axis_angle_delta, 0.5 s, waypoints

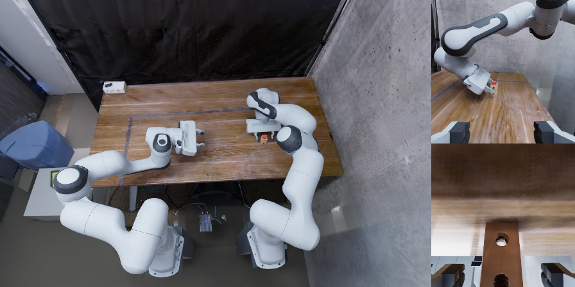R 526 -326 45, -86 0 -50, 1 -100 0, 66. L 481 39 167, 0 -97 -26, -100 -2 6, 56. Camera -108 5 1221, 46 -3 -89, -7 -100 0

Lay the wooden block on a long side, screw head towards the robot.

right position: -0.1 0.0 -0.2; rotation: -0.59 0.53 0.61 0.2; gripper: 6.7
left rotation: 0.81 -0.57 -0.13 0.1; gripper: 5.7
